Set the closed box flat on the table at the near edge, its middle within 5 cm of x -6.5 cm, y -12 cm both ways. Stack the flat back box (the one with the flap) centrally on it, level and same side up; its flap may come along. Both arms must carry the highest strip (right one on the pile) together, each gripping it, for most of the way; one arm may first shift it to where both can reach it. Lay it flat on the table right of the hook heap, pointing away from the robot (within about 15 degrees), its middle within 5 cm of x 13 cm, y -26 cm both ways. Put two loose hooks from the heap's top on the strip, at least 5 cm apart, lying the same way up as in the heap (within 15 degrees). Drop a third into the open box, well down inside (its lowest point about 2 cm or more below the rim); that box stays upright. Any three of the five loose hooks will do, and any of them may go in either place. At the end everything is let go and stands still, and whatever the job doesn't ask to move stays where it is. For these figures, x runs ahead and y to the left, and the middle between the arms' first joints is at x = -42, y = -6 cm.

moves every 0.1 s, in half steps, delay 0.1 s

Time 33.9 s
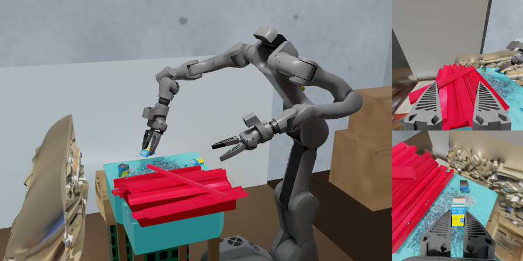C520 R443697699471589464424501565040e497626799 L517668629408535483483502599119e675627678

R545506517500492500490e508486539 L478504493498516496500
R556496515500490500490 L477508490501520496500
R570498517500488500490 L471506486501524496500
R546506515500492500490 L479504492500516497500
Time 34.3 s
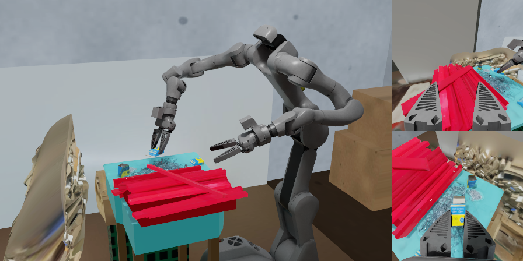C520 R454697701474589462419501559040e500625807 L514670627408538495496502600119e672631666

R546506515500492500490 L477504490498516496500
R558502516500490500490 L477508488501522496500
R573504520500488500490 L472506481499524494500
R545504514500494500490 L480502490500514497500
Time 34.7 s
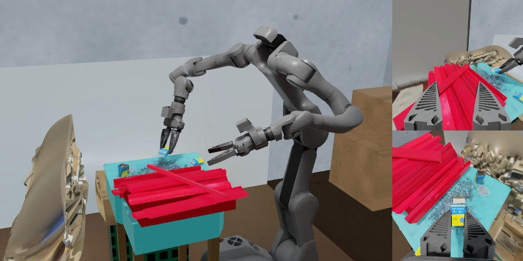C520 R465697704476589460415501553040e503624812 L509671624409540507509503600119e666634653

R548504513501492498490 L480504490500516497500
R561502516500490500490 L478508489500522497500
R577504518500488500490 L473504480498524496500
R548504513501492498490 L480498487497514498500
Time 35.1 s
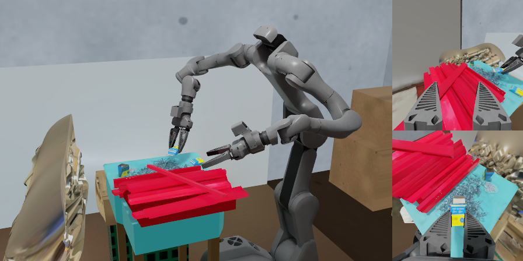C520 R477697706479589459412501547040e506623817 L506673622412543519522502598119e660634641

R543504513500492500490 L478500486497516498485
R558502516500490500490 L477506488500522497485
R576504519500488500490 L472504481498524496494
R545502514500492500490 L480498487498514499500
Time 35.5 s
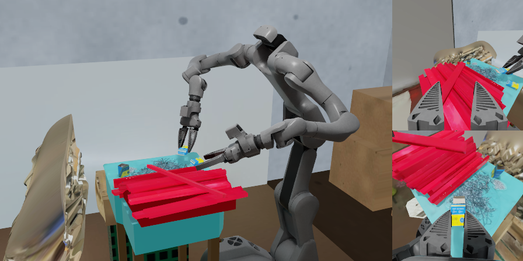C520 R488698709482589458409501541040e509623822 L502675619416545529534502594102e652632630

R543510513500492500490 L476500485498518499491
R545516514502492501490 L475506486501524496491
R555518514501492498490 L472500477498522496495
R533514510 L481494486496512499500
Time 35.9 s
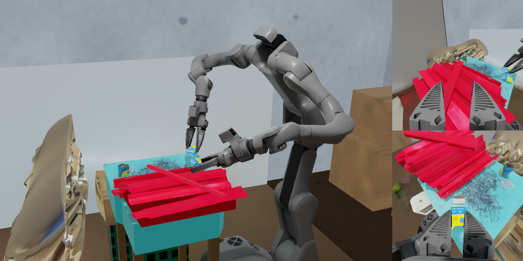C520 R496699710484589457407501536040e512622825 L498676616422548540546501589092e643629620

R520522507500498500490 L481496488497514500490
R511530506 L483504490500518497490
R515532506501498498490 L478500479497516498495e445458453
R514526505 L480496483497514498500e453456459
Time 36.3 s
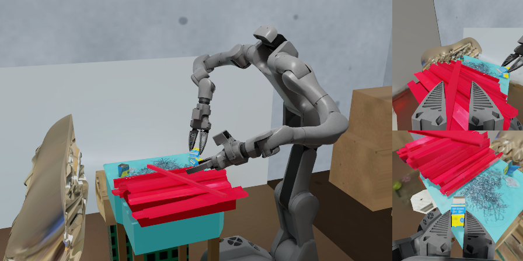C520 R499703711484589456406501535040e515623826 L495677614427548548555500584081e635625614

R509520504 L486498485497510498500
R506518502 L487494488497510500495
R504516501 L489496494500510500495
R504514501 L489494492500508500500e471466478
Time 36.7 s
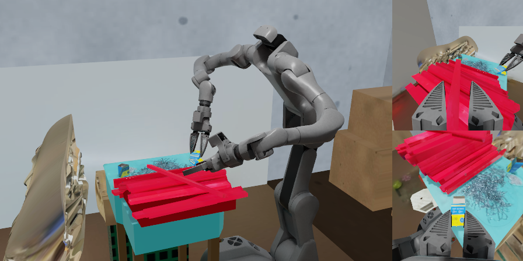C520 R499706711485589457406501534040e516625827 L493678613431550553561500579076e627619608

R504514501 L489494492498506499500e471460478
R503514502e511518498 L491498486496506499500
R506512502e511518498 L490496490497506500500
R511514506 L494494495
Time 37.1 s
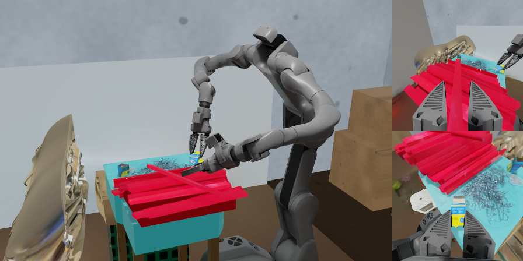C520 R499707711485588456406501535040e517626826 L491678611433551555564500577076e623615606

R506508505 L497496498e492486494
R499504504 Le494486495
R499504504
R499504504
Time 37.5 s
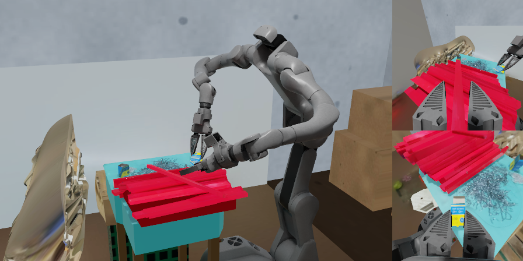C520 R500708711485589456406501535040e517627826 L491677611434551555564501577076e621613605

R499504504
R499504504
hold
hold
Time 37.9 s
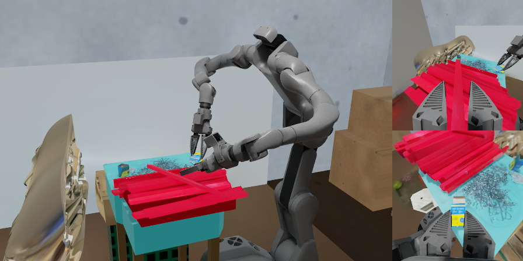C520 R500708711485589456406501535040e517627826 L491678611434551555564501577076e621614605

L490518510500500500492
L480536520500500500492
L470544523499500502491
L465546523499500502495
L468534519e471514498
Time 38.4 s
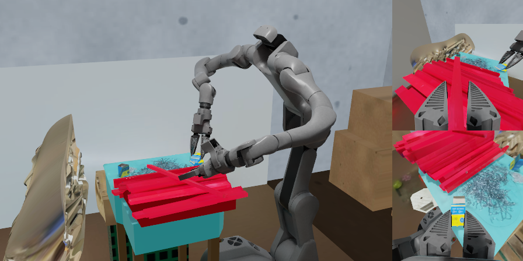C520 R500708711485589457406501535040e517627826 L487688616435551555564499577063e618617605

L473520512e475504496
R500500500500500500518 L484504501499500502460
R500500500500500500518 L492496497500500503460
R500500500500500500517 L495494496500500503460
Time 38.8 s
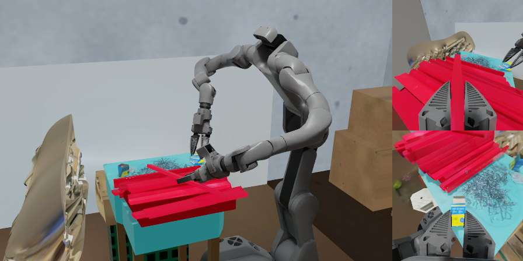C520 R500708711485589457406501535052e517627826 L484691617434551555564500577040e615619605

L498496503500502500461
L498496503500502500461
L499494502500500500461
hold
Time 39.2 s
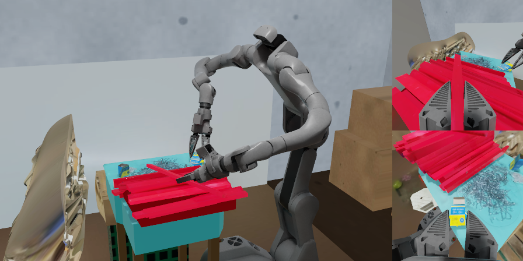C520 R500708711485589457406501535056e517627826 L484691617434551555564500577040e615618605

L500478500500498500490
L498458499500494500490
L501462498500482500490
L506480502500474497490
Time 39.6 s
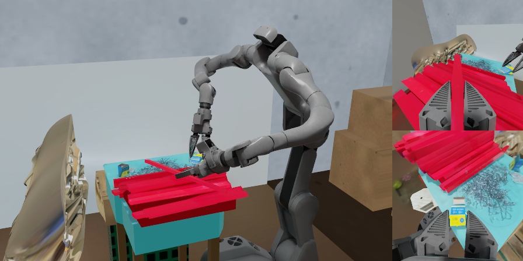C520 R500708711485589457406501535056e517627826 L481682615429549550559503581040e620616605

L516510509502468494490
L516520509502464494490
Re507510498 L516524512505462494490
Re507512498 L514520511504462495490
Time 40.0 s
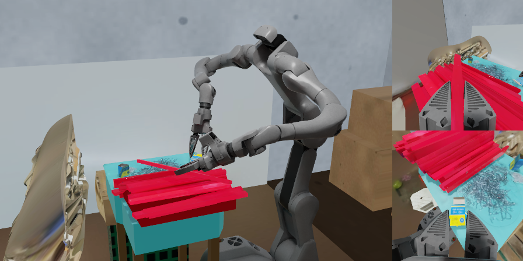C520 R499708711484589456406500535056e517627826 L482681614419550530536502593040e632616609

R512478504 L510514507502462497490
R511450506 L508508506502462497490
R506430492494500505500 L505502504501464498490
R506426479487502508500 L503500502502466501490
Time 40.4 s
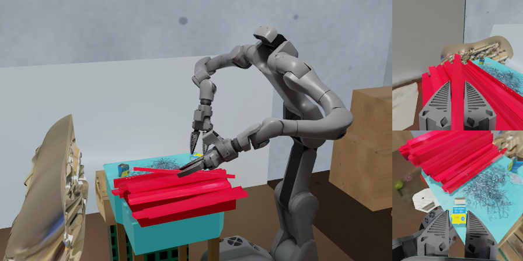C520 R501701712484588456406501534056e517626827 L483682613414551507509501600040e639623615

R508444479488504506500 L502500504502476501490
R511454468484506508500 L500498503503478500490
R519452452476506512500 L498494499500472500490
R524464458478506509500e535520514 L498492503500476500490e490556533
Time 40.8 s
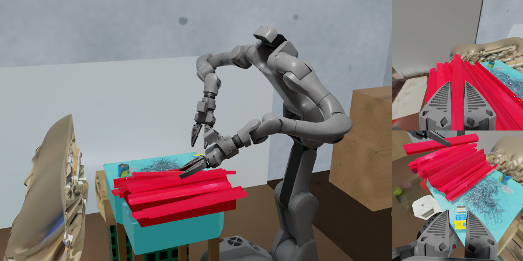C520 R503690705477581446407499537056e519624830 L484684613415551490489501599040e640632621

R529468459478506509500e537534508 L496488502500476503490e484560538
R540470450477506508500 L495490496500470503490
R539470455479506504500 L497492500502476501490
R536472449475506506500 L497488498500474503490
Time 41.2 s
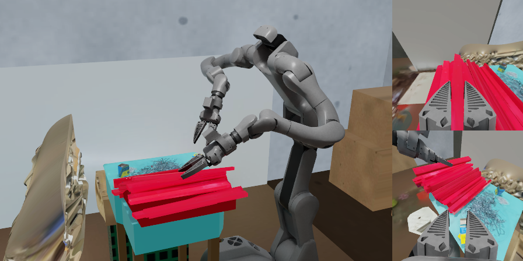C520 R506683696468570436409497542056e527630831 L484684613418551476472500596040e636644628

R537470441472508511500 L499490494499468502490
R540484457479506504500e564562491 L496488499499476502490
R540492450476504505507e587566491 L494484495500474503490
R540498440470506510507 L497488490499466502490
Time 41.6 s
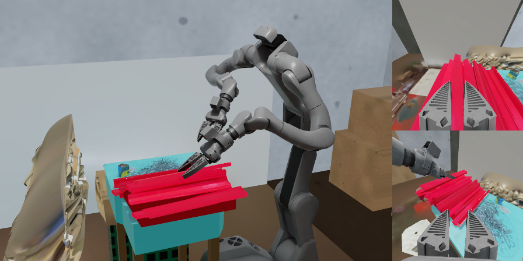C520 R508677686458554427412495547058e538640830 L485684612424552460453501588040e629654637

R543510460480504500505 L495488496500478503490e451554571
R538504456479506502507e584538488 L495486494500476503490e448552586
R529496444473508510506e592542481 L500494497502468501490
R536508459480506503500 L496494502502478501490
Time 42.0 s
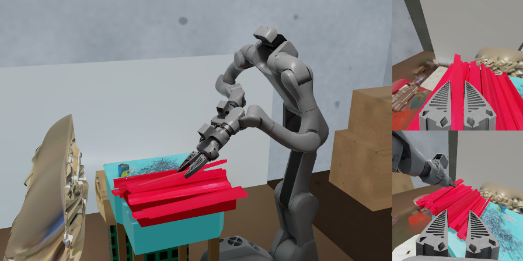C520 R514677677452538421414497551067e553648828 L485683611434551445437501577040e620663651

R527504465483504502506 L496490495500480503490e458522566
R521496463481504506506 L499490492499478502490e455522579
R521498463481504506500 L495498506503482502490
R517498470485504504500 L497498500502484501490
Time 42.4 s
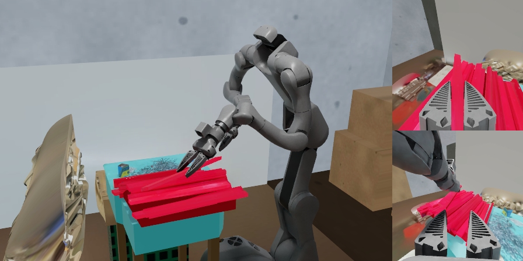C520 R518678669448526419416499554072e564653825 L485683611443551436426501567040e610667664

R513498480490502503500e530514483 L499496494499488502490e474506548
R510496483492502501500e526510485 L497494498502492501490
R509496484492502501500 L496498502502492501490
R509496484492502501500 L498496499500492500490
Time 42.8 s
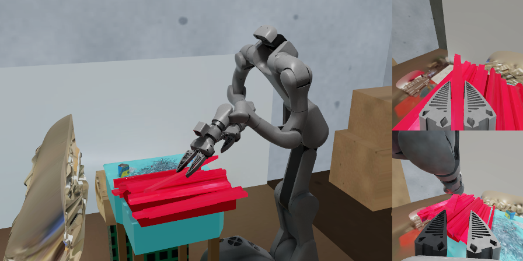C520 R519678667446521418417500555072e568655822 L486683611446551433422501563040e607668671

R510498487494502501500 L500494497499494502490e482500544
R510496487494502501500 L499492494499494502490e481498551
R510496487492502501500 L497504508503494500490
R508496489492500501500 L499504504503494500490
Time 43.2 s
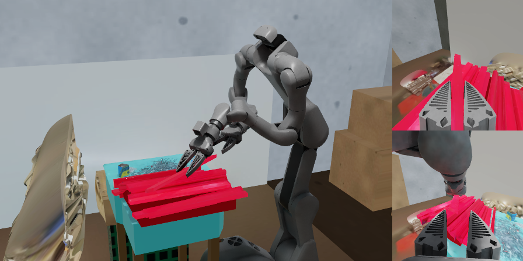C520 R520678664445517419417500556072e569656820 L486683610449551430419501559040e604668677

R508498493
R506496495 L499492494e491498526
R506494495e510502497 L499492494e492498524
R505494496e510502497 L498500503
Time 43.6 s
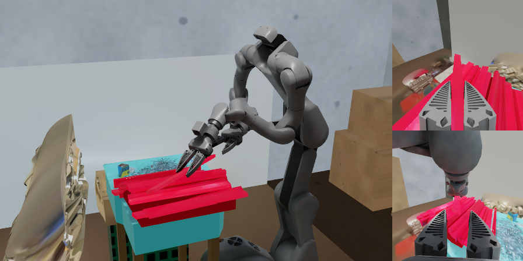C520 R521678663445515418417501556072e570657819 L485682610450551430418500558040e602668680

hold
hold
hold
hold
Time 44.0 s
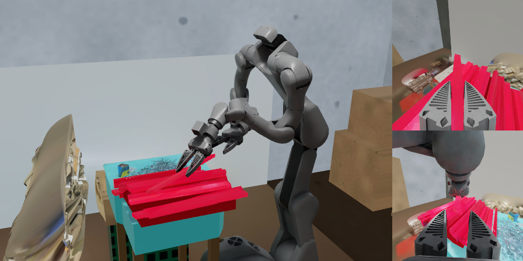C520 R522678664445515418417501556072e571658817 L485682610450551430418500558040e602668681

R489502482500502500495
R478508466500502500495
R466514452500500500491
R460516447500500500494 Le497498518
R465510456 Le496496522
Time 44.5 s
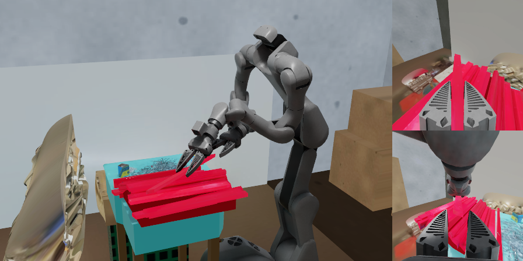C520 R516681656444516418417501556061e571661812 L485682609450550429418500558040e602668682

R475506466 L499504504
R486504482500500500460 L500502503
R493502492500500500460
R497500498500500500460
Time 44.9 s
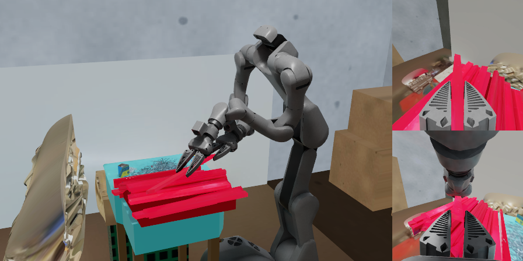C520 R514681652444515418417501556039e569663807 L485682610450551430418500558040e601667684

R496500499500500500462
R496500499500500500462
R496500499500500500462
R490502520500504500490 L490502527500504500490
R486502542500508500490 L477502553500508500490
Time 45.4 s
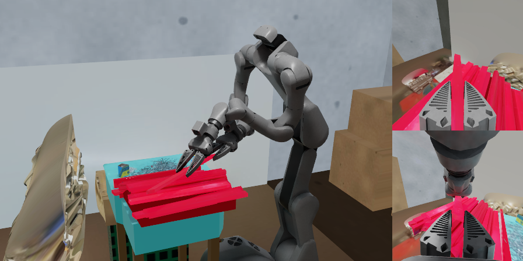C520 R514681652444515419418501557038e570663808 L485681611450550430419500558040e601667685

R482504557500512500490e526484532 L470506573500512500490
R484504558500512500490e529482532 L469508574500512500490
R485506559500512500490 L472512574501514498490
R489502537500508500490 L484510548501508498490e500496520
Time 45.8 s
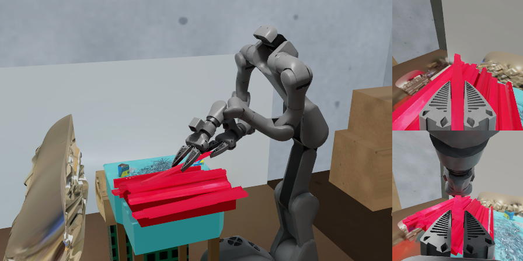C520 R511682664438515423423501563038e573660813 L479682624444550434424500565040e602667687

R491502536500508500490 L484508548501508498490e499494522
R485500549500512500490 L475508564501510498490
R481500558500512500490 L468508576501514498490
R488500536500508500490e525486516 L482506547500508500490
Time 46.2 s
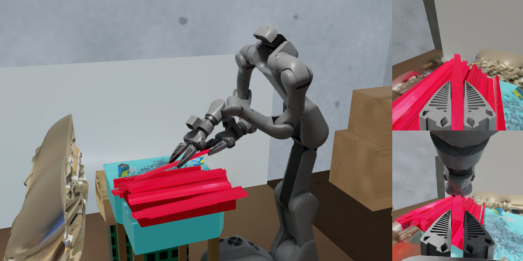C520 R509683672433516428427501568038e576657817 L474682635440550438428500570040e601666689

R489500534500508500490e532486514 L482506547500508500490
R487500548498510499490 L479508562501510498490
R485500556498512499490 L473508572501512498490
R488498536499508502490e524486511 L481506548500508500490
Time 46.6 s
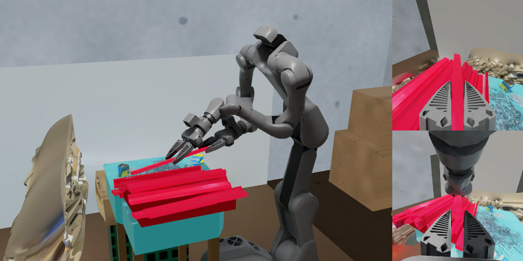C520 R506684681428516432431501573038e581654821 L470683646436550442433500574040e601666691

R486496535499508502490e531486508 L479504547500508500490e495496516
R485498546498512499490 L476506562501510498490e491494518
R483500555500514500490 L472508574501512498490
R488496536499508502490 L482504547500508500490
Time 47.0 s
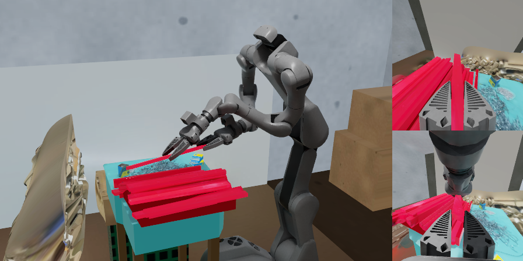C520 R504684689424516437437501577038e585651824 L465683657433551446438500578040e599665693

R486496535499508502490e528486506 L482504547500508500490
R482498544499510502490e538482506 L475506559500510500490
R482502554498514499490 L472512574501512498490
R489500534498508499490 L482508547501508498490
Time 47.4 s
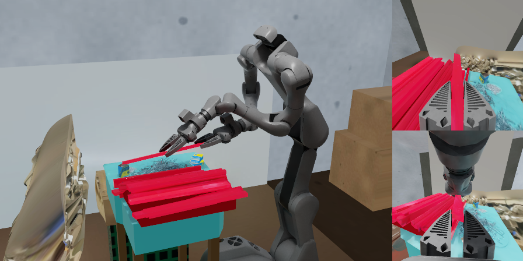C520 R501685697420516442441501581038e590648826 L461684667429550451443500582040e598665694

R486500535497508500490 L482508547500508500490
R482502544499510502490e533486500 L475512559500510500490
R479506552499514502490e542484497 L470516573500512500490
R489504534498510499490 L483512550500508497490
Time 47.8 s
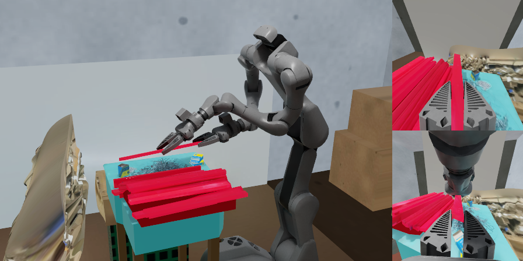C520 R498687705416516448447500585038e594646827 L456686678426550455448500586040e595664695

R488502533497510500490 L482512547501508498490
R480504543497510500490 L475512559500512500490
R477508553497512500490e536486492 L470516573500514500490
R483504535499508502490e541488486 L481512548501508498490
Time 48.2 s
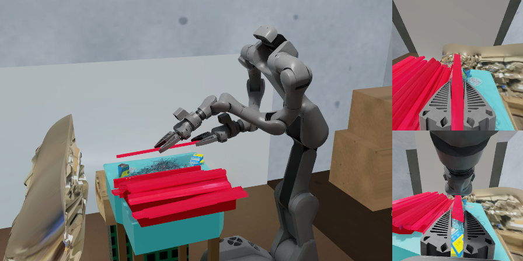C520 R495688712414515452451501587038e597644826 L452687687423550459454501589040e593663696

R488506536498510499490 L483514552501508498490
R482506544498512499490 L477514563500510500490
R479508552497514500490 L470516573500514500490
R485502534499510502490e529494484 L481512548501510498490
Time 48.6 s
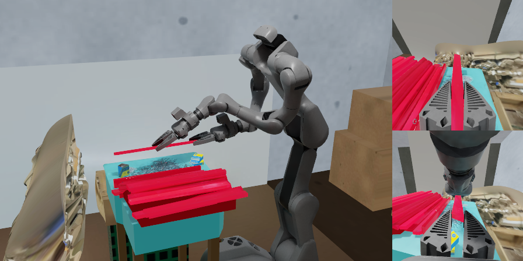C520 R493690720411516458458501591038e602642825 L448690698421550465460501591039e589662696

R483502532499510502490e534494481 L481510548501508498490
R481508546498512499490 L476514562501510498490
R476508552498514499490 L472516574502512501490e466494492
R483504535499510502490e518496486 L481510548502508501490e475498486
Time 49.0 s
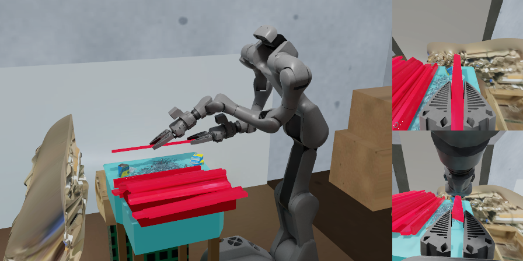C520 R490692728408516465464501593038e606641822 L443692709419551470465500594039e585661697

R483508532497508500490e522500481 L482514544500508500490
R480514543497510500490 L477520558500512500490
R478514546497512500490 L475522566500512500490
R481532536499510502490 L480538553500508500490
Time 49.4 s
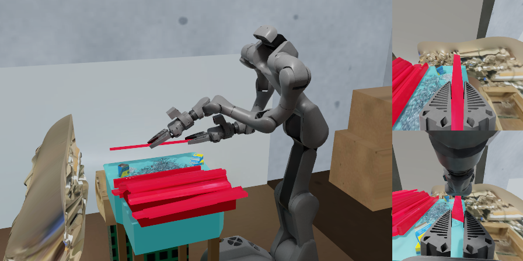C520 R487695735406516470470501595038e609642820 L439695719417550475472501596039e580660696

R484544528499506502490e504518471 L485550536
R486542519e504518471 L488546523500504500490e475496484
R490534510 L491538516e477498478
R492528504 L495532504
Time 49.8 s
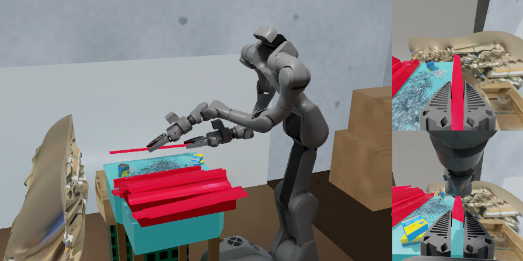C520 R485704739405516472472500596038e609644816 L437704725417551478475500597039e577659695

R493524500 L496528499
R496520499 L498524499
R496514499 L498520499
R494508498 L498514499
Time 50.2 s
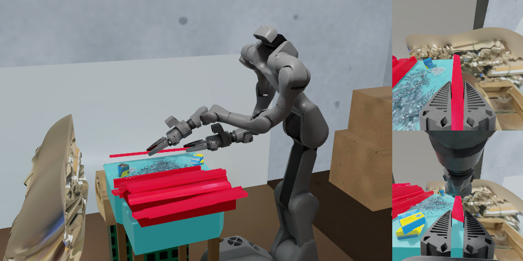C520 R485709740405515472472500596038e608646814 L437709726417551478475501597039e575659693

R495506496 L498512499e486498485
R495506496 L498512499e485498484
R495506496 L498512496
R495506496 L500512497
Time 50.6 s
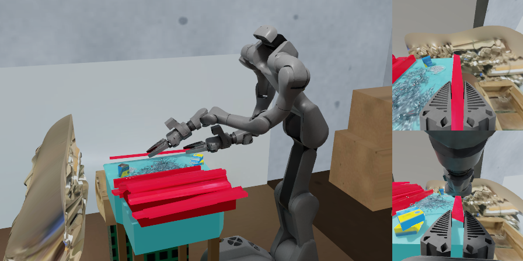C520 R484711740405515472472500596038e607647813 L436711726417551478475501597039e573659691

R497506498 L500512497
R497504498 L500508497
R497500498 L500504497
R497496498
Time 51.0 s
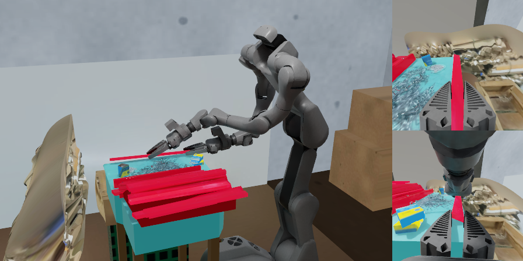C520 R485713740405515472472500596038e607648812 L437713725417551478475501597039e573659691

R497496498
R497496498
R496496499
R496496499
R497496498
R497496498
R497496498498502499516 L498500499500498500516
R497496498498502499516 L498500499500498500516
R497496498497502500515 L500500500500500500516
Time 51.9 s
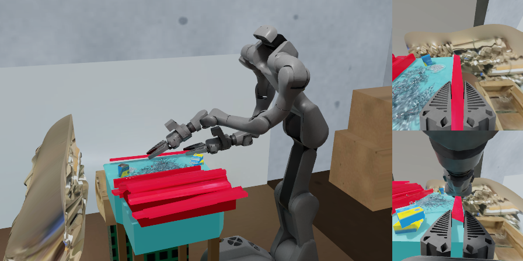C520 R484712740405515472472501596049e607648812 L437713726417551478475501597049e573659691

L500498500500500500505
hold
R498498496
R498498496
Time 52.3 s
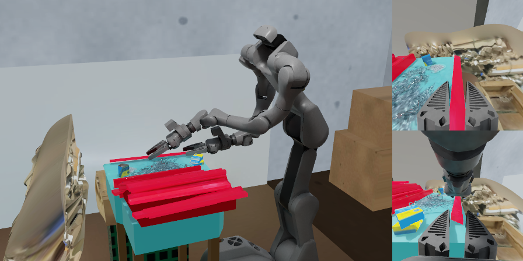C520 R484712740405515473473501596052e607648812 L436713725417551478475501597053e573659691

L504474501
L509448502
L520438490
L527442478
